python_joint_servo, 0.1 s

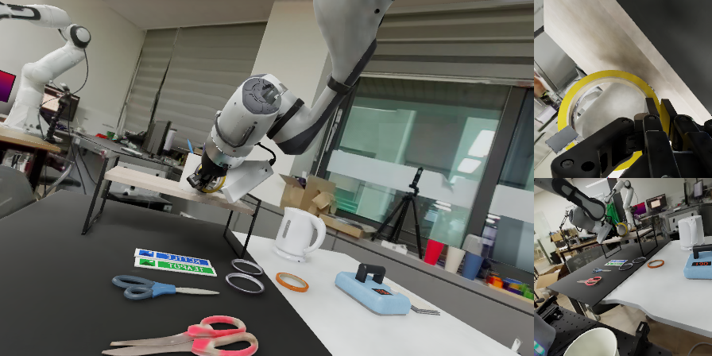R joints 46 39 -35 -100 -119 173 101, 732 212 195, 83 -8 -56, -35 71 -61, 11. Camera 50 397 264, 88 -47 0, -44 -84 30
arm.servo_j([0.809, 0.678, -0.603, -1.743, -2.070, 3.024, 1.769])
arm.gripper.move(0.011)

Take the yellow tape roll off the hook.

arm.servo_j([0.816, 0.669, -0.614, -1.748, -2.059, 3.029, 1.749])
arm.gripper.move(0.000)
